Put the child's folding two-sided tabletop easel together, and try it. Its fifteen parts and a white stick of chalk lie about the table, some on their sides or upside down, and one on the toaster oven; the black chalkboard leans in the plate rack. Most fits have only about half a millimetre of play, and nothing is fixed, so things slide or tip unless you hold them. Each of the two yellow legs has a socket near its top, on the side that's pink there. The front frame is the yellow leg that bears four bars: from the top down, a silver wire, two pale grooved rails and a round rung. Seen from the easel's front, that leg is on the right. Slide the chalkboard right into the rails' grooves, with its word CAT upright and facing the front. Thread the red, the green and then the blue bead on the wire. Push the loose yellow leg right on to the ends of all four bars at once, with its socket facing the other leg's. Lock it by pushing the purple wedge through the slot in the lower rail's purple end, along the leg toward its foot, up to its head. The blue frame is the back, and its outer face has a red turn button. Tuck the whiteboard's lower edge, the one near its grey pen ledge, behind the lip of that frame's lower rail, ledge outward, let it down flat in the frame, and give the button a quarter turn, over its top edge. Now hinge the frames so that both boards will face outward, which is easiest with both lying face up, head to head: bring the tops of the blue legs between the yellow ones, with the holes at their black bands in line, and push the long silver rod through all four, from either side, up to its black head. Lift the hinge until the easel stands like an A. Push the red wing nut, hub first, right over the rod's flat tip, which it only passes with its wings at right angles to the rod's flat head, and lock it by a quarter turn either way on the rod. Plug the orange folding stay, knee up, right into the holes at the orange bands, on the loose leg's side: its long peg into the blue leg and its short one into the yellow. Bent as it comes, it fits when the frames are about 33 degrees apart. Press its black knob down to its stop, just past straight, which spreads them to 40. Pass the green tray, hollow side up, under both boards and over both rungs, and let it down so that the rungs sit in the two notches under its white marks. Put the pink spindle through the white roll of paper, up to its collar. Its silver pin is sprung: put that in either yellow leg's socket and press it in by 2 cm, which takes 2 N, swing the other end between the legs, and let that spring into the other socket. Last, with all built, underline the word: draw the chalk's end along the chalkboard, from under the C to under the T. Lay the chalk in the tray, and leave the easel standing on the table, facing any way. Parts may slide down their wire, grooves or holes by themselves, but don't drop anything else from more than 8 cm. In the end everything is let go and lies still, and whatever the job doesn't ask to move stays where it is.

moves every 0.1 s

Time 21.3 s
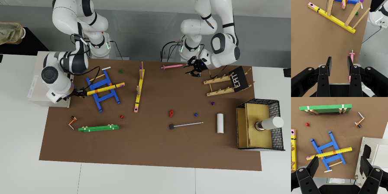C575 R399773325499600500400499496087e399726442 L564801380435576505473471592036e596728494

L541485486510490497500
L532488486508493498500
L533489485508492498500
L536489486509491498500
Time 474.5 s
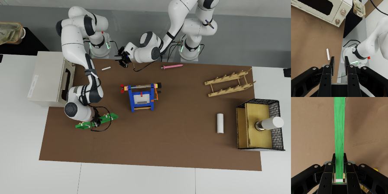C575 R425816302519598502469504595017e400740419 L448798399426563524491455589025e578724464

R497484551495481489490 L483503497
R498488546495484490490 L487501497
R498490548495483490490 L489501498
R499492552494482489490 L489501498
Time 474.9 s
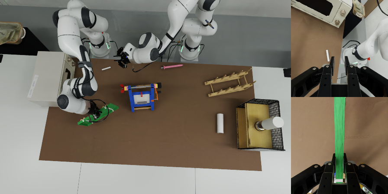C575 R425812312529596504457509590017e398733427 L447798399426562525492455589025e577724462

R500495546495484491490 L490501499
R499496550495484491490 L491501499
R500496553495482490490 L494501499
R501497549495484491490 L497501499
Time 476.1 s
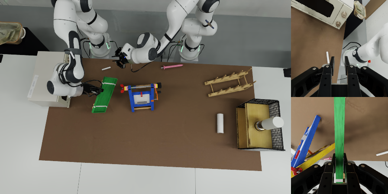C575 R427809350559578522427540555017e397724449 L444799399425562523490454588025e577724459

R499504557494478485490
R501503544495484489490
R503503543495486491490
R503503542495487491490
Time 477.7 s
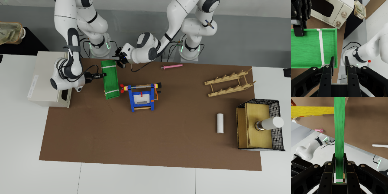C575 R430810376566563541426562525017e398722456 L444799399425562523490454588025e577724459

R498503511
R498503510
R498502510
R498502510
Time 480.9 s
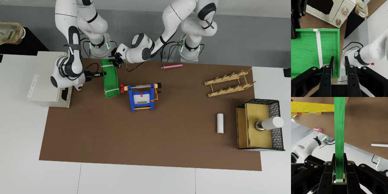C575 R429811378566564540425563523017e399722459 L436807403426563523489455589025e574726450

L489499498
L490499499
L490499499
L491500499
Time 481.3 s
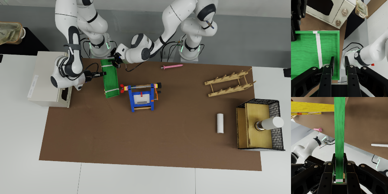C575 R429811378566564540425563523017e399722459 L435807403426563523489455589025e574727449

L493500499
L496500499
hold
hold
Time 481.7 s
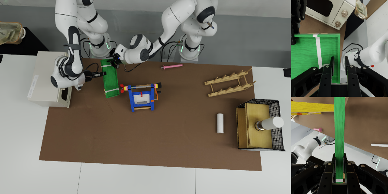C575 R429811378566564540425563523017e399722459 L433807402425562524490454588025e573727447

hold
L502500501
L502500501
L502500501
L502500501
L502500501
L502500501
L502500501
L502500501500500499475
L502500501500500499475
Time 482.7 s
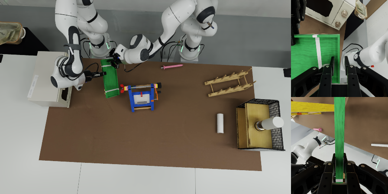C575 R429811378566564541425563523017e399722459 L433807402425562523490454588016e573727447

L502500501500500499476
L502501501500500500492
L502501501
L502501501
L502501501
L502501501
L502501501
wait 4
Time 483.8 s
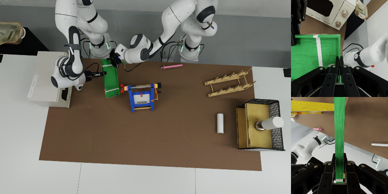C575 R430811379566563541425562523017e399722459 L433807402425562523489454588004e573727447

hold
hold
hold
hold
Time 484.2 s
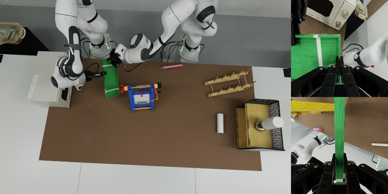C575 R430811379565563541425562523017e399722459 L433807402425562523489454588004e573727447

hold
hold
hold
hold
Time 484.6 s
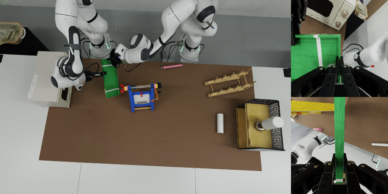C575 R430811379565563541425562523017e399722459 L433807402425562523489454588004e573727448

hold
hold
hold
R499500499499501499515
R499500499499501499515
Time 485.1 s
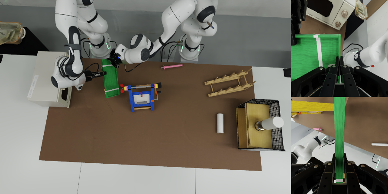C575 R430811379566563541425562523021e399722459 L433807402425562523490454588004e573727448

R499500499499501499515
R500500500499500499508 L499498498
R504501502 L496493494
R506502503 L495491493
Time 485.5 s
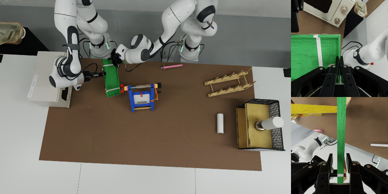C575 R428810378566564539426563524032e398722459 L435809404426563525490454588004e573727448

R505502504 L495492494
R505502504 L495493494
R504502503 L496496496
R502502503 L497499497
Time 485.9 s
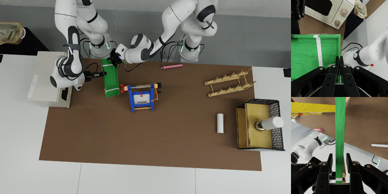C575 R429810378566563540426563523032e399722459 L434807403426562524490454588004e573727448

R501502502 L497501498
R492493496 L498501498
R483484490 L498501499
R475476485 L498502500
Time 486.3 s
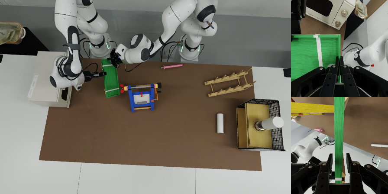C575 R428809377567563539426564523032e398722459 L434807402425562523490455589004e573727448

R469471483 L498502500
R473478487 L498501501
R480488492503499501500 L498501501
R487496496504498502500 L498500501
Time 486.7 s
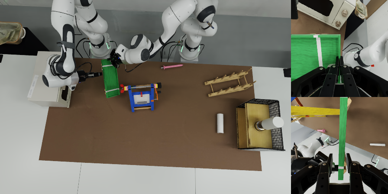C575 R424803374568564537427565522032e397722458 L434807402425562523490454588004e573727448

R490499499504498502500 L498500501
R491499499504498502500 L498500501
R491499500503498502500
R492498499503499502500
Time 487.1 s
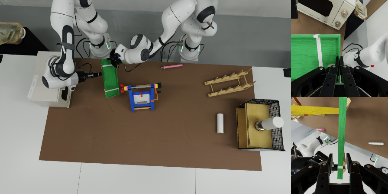C575 R422803374567563539426564522032e397722457 L433807402425562523490454588004e573727447

R494499499
R497499499
hold
hold
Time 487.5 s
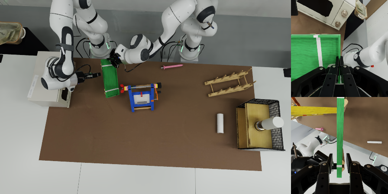C575 R421803373566563540426563523032e396722455 L433807402425562523490454588004e573727447

hold
hold
hold
R492497501496499504500 L500493514501504498496
R482495500493499509500 L499487528502507496496
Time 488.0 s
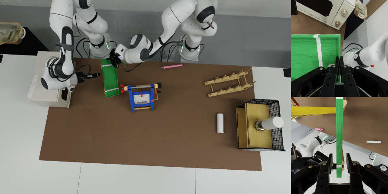C575 R420803373565565541424561523032e396722456 L433807404426562524490454588004e573727447

R479493500491499511500 L498484534503508496496
R477491499490499512500 L501480540503510494496
R477492499489499512500 L505479543503510493496
R477493499488499513500 L508478546503511492496
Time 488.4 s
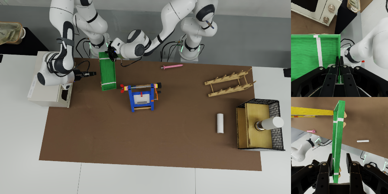C575 R414800373557573538418555518032e397722459 L431803413430564532496452587004e573727449

R482496499490499510500 L509483536502509494496
R482496499490499510500 L513485537502509492496
R480497499490499511500 L516487540501509490496
R477498499489499512500 L519487545501510488496
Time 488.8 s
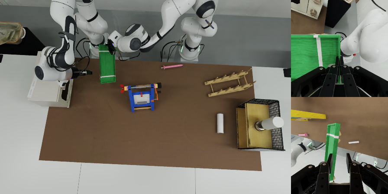C575 R407798373546583532411545512032e399721465 L432797426439568540501450586004e574726454

R482499499490499509500 L517488537501508490496
R482498500490498510500 L522490536499507488496
R480499501489498511500 L527493537498507485496
R477499501488497512500 L532494541498508483496
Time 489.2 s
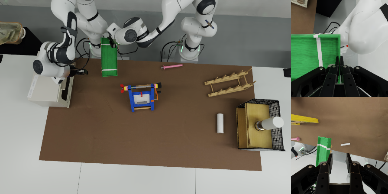C575 R400796372537589526407535509032e401721469 L436795437451575544501450587004e574725459

R484501502490497509500 L526494531498506487496
R481500503490497510500 L530497528496505486496
R477499502488496512500 L537501527495504483496
R476499502488496512500 L538502526495504483496
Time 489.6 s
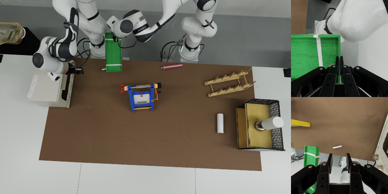C575 R394794372526595519403525506032e403721474 L443795446464582544499453588004e576725465

R474498503487495514500 L543505523492502481496
R471497503487495515500 L548509520490501480496
R476499503488495513500 L544509514491500483496
R477499503489494512500 L545515507489499483496
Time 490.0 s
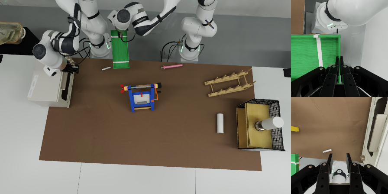C575 R386791371513598511401513503032e405722480 L451796452477590538494460591004e577724471

R477500503489494513500 L548523501487498483496
R479501502490494512500 L546526499488498484496
R487502503492495508500 L544532495488497487496
R493504503495495504500 L542536492487497489496
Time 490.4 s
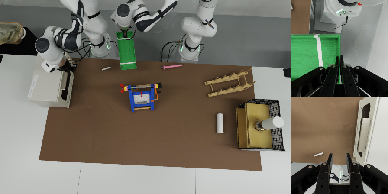C575 R380789372502600503400502501032e407723485 L462803451490596526487473595004e579725478

R497506502496495502500 L542541489487497489496
R498507501497496501500 L533534490489498492496
R498507500497496501500 L529536489489499494496
R498506500497496501500 L526540487490500496496
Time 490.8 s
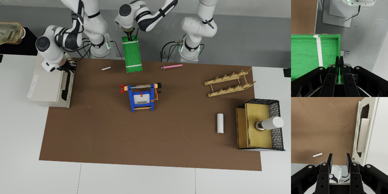C575 R379790372501600502400501500032e408723487 L470813449497599516484484597004e580726484

R499505501498496501500 L527545486489500496496
R500503502 L524539489491500497496
L525540490492502498496
L525542491492503498496
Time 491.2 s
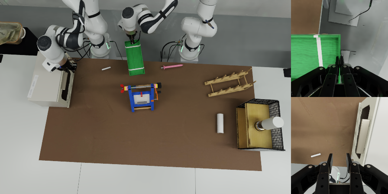C575 R379791372500600500400500497032e409723488 L473823447498600510484490598004e581726486

L526546491492504499496
L524539492494504498496
L524537492495504499496
L522534492495505499496
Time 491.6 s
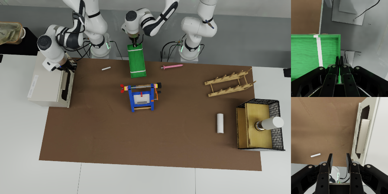C575 R379791373500600500400500497032e409723488 L477835446498600504486496599004e581727488

L520532493496505499496
L519529494496504499496
L517524495497504499496
L515521494498503498496
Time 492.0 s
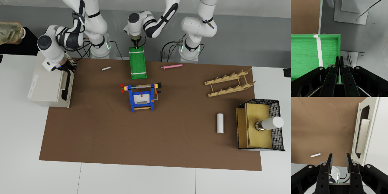C575 R379791373500600500400500497032e409723488 L480842445497600501489499599004e581727488

L513519494499503498496
L511517494
L510517493
L510517492
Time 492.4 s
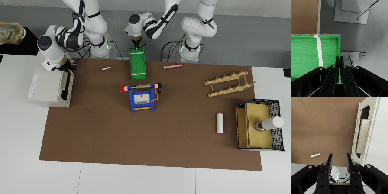C575 R379791373500600500400500497032e409723488 L480845445497600500491500600004e580727487

R500499498 L510517491
R500498498 L510515492
R500498498 L510512493
R501498499 L510509494
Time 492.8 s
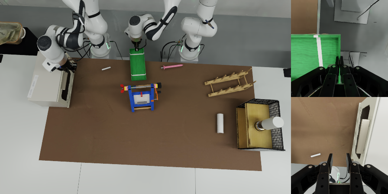C575 R379791372500600500400500497032e409723488 L480848444497600500491499600004e579726485

L510507494
L510507494
L509506495
L507504496
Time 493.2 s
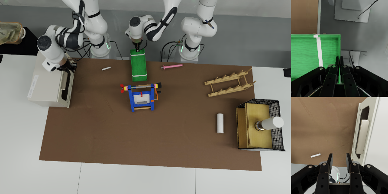C575 R379791372500600500400500497032e409723488 L482849443499600501491499600004e578726484

L504501498
L502500498
L500499499
hold
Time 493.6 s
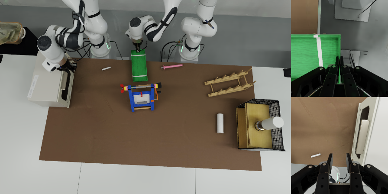C575 R379791372500600500400500497032e409723488 L483850443499600501491499600004e578726484

hold
hold
L501499495498499500496
L501501490
L502502486497499500496
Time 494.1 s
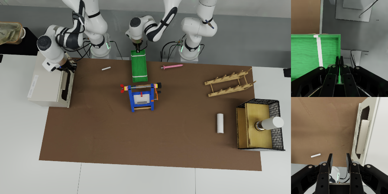C575 R379791372500600500400500497032e409723488 L483850441499600499491501600004e578726485

L502503484
L502503484498500500496
L501502484
L501502485
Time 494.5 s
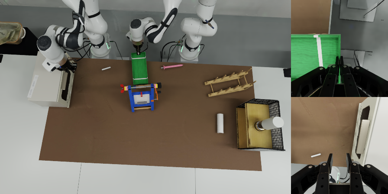C575 R379791372500600500400500497032e409723488 L484850436499600496491504600004e577726484

L500502486500500500496
L500502486
L499503487
L498502485
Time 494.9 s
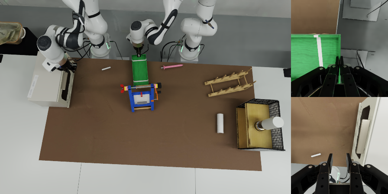C575 R379791372500600500400500497032e409723488 L485850431500600494491506599004e577726483

L498502484501500500496
L497501483
L496500481
L495499480
